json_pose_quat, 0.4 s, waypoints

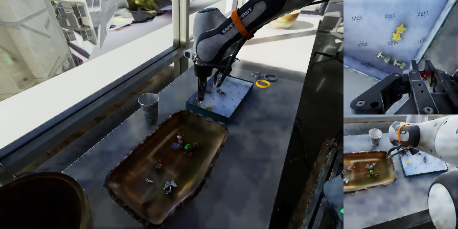R 586 8 90, 0 -1 -100, -57 82 -1, 16. Camera 203 568 574, 54 -53 -66, -72 -69 -4
{"arm": {"position": [0.586, 0.008, 0.090], "rotation": [0.002, 0.300, -0.954, 0.005], "gripper": 0.016}}

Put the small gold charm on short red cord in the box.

{"arm": {"position": [0.619, -0.057, 0.076], "rotation": [0.000, 0.348, -0.937, 0.000], "gripper": 0.000}}
